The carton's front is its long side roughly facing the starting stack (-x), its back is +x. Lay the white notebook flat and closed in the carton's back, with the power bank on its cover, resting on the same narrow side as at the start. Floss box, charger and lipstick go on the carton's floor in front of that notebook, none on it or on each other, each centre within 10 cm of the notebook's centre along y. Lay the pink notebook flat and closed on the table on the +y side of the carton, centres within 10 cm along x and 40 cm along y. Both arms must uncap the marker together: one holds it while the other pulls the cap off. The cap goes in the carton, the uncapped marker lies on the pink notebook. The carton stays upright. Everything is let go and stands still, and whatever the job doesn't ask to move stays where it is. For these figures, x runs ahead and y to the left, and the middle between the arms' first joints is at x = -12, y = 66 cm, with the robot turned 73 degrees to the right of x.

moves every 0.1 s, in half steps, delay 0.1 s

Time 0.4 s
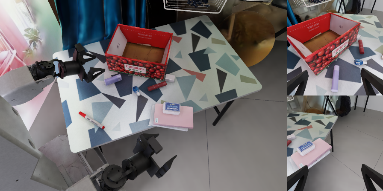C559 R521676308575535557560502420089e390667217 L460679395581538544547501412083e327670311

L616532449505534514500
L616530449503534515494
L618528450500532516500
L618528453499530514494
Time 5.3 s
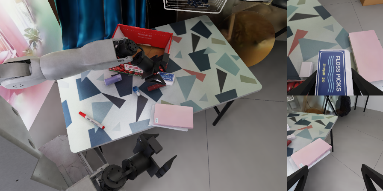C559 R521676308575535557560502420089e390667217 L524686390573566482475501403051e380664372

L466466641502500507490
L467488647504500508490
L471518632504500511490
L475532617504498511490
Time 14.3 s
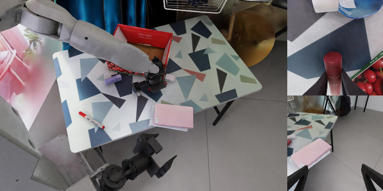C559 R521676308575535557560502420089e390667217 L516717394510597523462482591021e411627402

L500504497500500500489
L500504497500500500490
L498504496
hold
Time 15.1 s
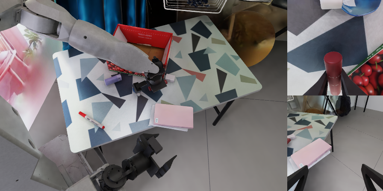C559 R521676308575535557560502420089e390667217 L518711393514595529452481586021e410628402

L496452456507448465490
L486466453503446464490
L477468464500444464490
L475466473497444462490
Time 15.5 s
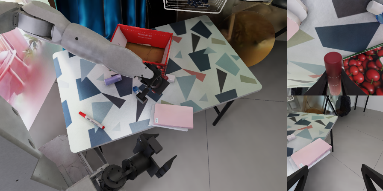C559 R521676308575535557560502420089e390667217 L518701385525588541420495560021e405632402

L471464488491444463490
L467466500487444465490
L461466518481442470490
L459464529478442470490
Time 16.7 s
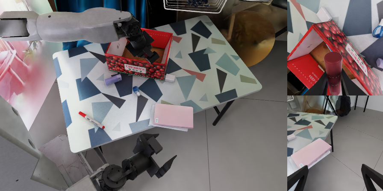C559 R521676308575535557560502420089e390667217 L502677418528595517430532436021e381643403

L478558554466472501490
L487550530476482502490
L496526512487492500490
L500508500
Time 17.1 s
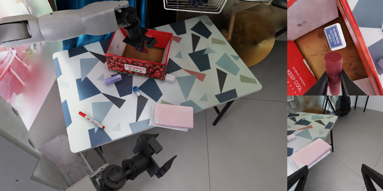C559 R521676308575535557560502420089e390667217 L498688426524597504441518421020e380646400

hold
L501498498
L501498498
hold
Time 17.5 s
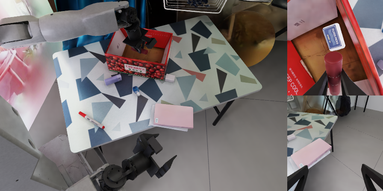C559 R521676308575535557560502420089e390667217 L498688426524597503441518421020e380646400

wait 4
L491520498491494511490
L481542498481486521490
L476560499472478529490
L474570497471478531490
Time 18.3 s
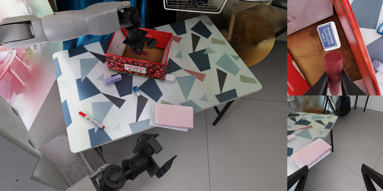C559 R521676308575535557560502420089e390667217 L495694426514599494446502416020e384645399

L478568493472480529490
L482562491476482527490
L487550490481486521490
L491542493485488516490
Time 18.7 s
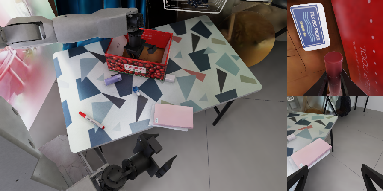C559 R521676308575535557560502420089e390667217 L490707424497597477458478412020e391644398

L493532492491492511490
L496522492494494508490e513490505
L498514493496496505490e508488509
L498508503
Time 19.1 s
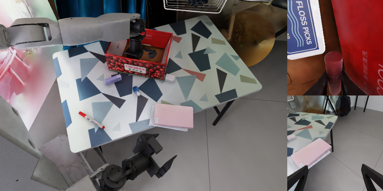C559 R521676308575535557560502420089e390667217 L490713420493595470462470413021e394644397

L496504512500498503490
L494504508
L496502505500498503514
L496502505500498503509
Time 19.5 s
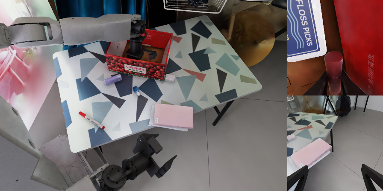C559 R521676308575535557560502420089e390667217 L489713422492595471463470412022e395643397

L498500503502498501507
hold
hold
hold
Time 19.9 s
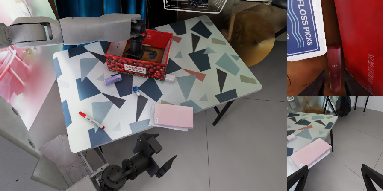C559 R521676308575535557560502420089e391667216 L489713422492595471464470412029e395643397

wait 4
R504510508494494485494 L508484503500502497500
R506522515487488472494 L518466506499504494500
R510542523478480457487 L545442510501512486500
R516548525472474448490 L570424514502518478500
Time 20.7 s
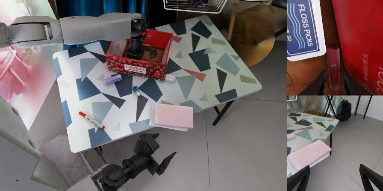C559 R522679311576526560564485425079e396667212 L492709422494596471460471413029e397641398

R519552528472472442484 L595408508501526470500
R522550527470472441490 L608404498500532467500e556452513
R521550529470474441483 L607406474504542472509e560446511
R519548530470474441489 L598402462506548479509
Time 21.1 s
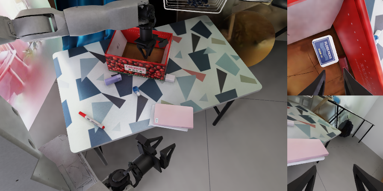C559 R524689317571509570562445444057e410667203 L510692422507596472438482424032e405635399

R521548532470474441483 L586424432508558483526
R524548531467472441490 L579450402508566486522
R524548531467472441488 L565492381507568491527
R525544530467474441494 L557520369506568492516e554490461
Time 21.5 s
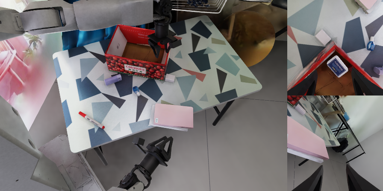C559 R527698324557499582541413471037e427667201 L525682408505597475411493456064e416628396

R525546530469476443500 L551538373506564492509e550494458
R524544531469474445500 L545544383505558494500
R523536526473478453500 L542542401503550492500
R524524518478484463500 L539542408503546492500
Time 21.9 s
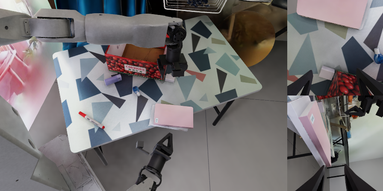C559 R529708330541499591508400495033e441667203 L533691385500598478400499496072e425628387

R517510508490492480500 L529536427504534495500
R508502503498498493500 L521530443504526498500
L513514470501514498500
L505502491
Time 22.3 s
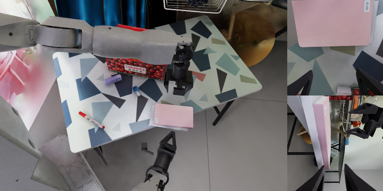C559 R532708331538499592499400500033e447666204 L537697372498598480401501515072e430629380

L500498503
L501498506
L501498506
hold
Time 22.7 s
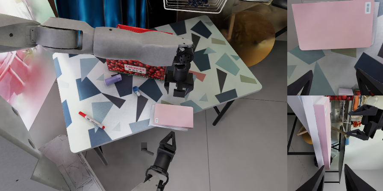C559 R532709331538499592499400500033e447666204 L537697373498598480401501515072e431629380

hold
hold
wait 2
R505512514500494500500 L498522499
R506522528500490500500 L497544498
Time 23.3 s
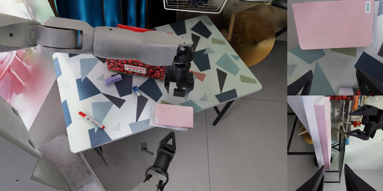C559 R531709332538499593499400499033e448666205 L537698373498598480401501515072e431629379

R511522531498490499500 L497560495
R515504532501494498500 L494566485498500503500
R509498525 L494558478
R504500518 L497544478
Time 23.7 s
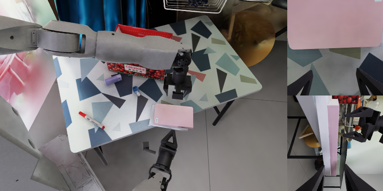C559 R534713337533500594499400500033e451667209 L537709374498598480401501513072e433630376

R500500513 L500530484
R498504509 L501522486
R499500507 L499516489
L499514489
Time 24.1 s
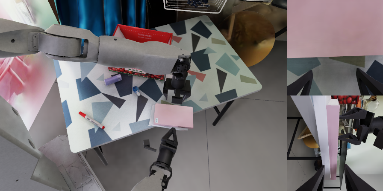C559 R533713338533500594499400500033e452668210 L537712373498598480401501514072e434631373

R499498504 L497512490
L497510490
R502500514 L499508489
R503500525 L500506490
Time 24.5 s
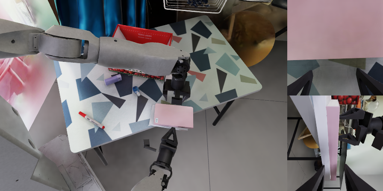C559 R533714338533500594499400500033e452668212 L537713373498598480401501514072e434631372

R501498534 L497506478
R503496535 L496504464500500500500
R501498534 L492506458500498500500
R501498534 L492506458
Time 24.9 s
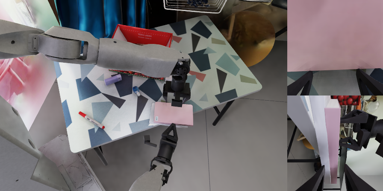C559 R534713344533499595499400500033e453669215 L537713369499598481401501513072e433632372

R499498517 L493498479
R499500502 L493492502
R497502495498498499468 L494494508
R499502494498500499468 L498498506e497494513
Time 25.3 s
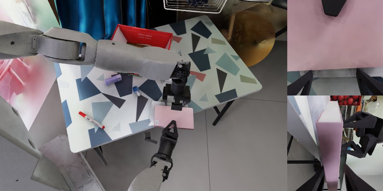C559 R534713346533499594499400500019e453669217 L536713367498598480401501513072e432633373

R500500497500500500482 Le500494510
R501498498500500500487 L503496500
R501498498500500500487 L501496498
R501498498500500500487 L501500498
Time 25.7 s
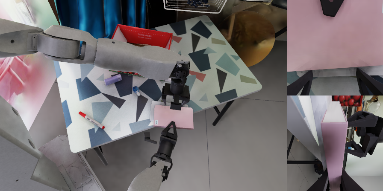C559 R534714346532500595499400500014e453669217 L535713367497598480401500514072e432633374

hold
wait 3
L499480502
L496460505
L488426519497500500500
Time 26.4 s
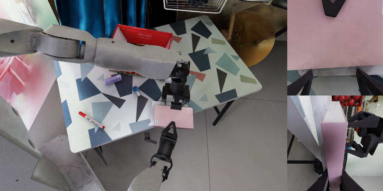C559 R534714346532500595499400501014e453669217 L535710366497598480401500514072e430632377

L486402535
R494480498 L479396550496500502500
R487460497500496500490 L473402555496500502500
R454440510498488499490 L476428540496500502500
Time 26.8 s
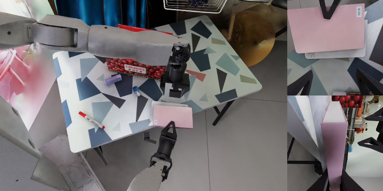C559 R531711346531501595499400502014e453668215 L531691372496597477401499514072e426629386

R433434521495482496490 L480450532499502502500
R406438543495476494490 L491476515e494474531
R389454558494472495490 L496492505e499474524
R380474563491472495490 L499496504
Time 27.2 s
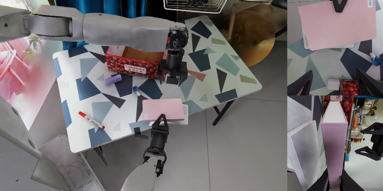C559 R516701352517506598496400507014e453667209 L528686375493597476401497515072e423626392

R379478568491474495490 L504490508
R386476568492478497490 L503494505
R383476571492478497490
R382474570495478496490 Le500480516
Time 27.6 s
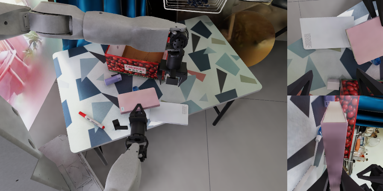C559 R491700364500515599492402515014e452668212 L528685376494597476401498515072e424624393

R383476569494476495490 Le502478517
R382478570492476497490 L500494510
R382480573492478497490 L501494506
R385478575495480496490 L496506499
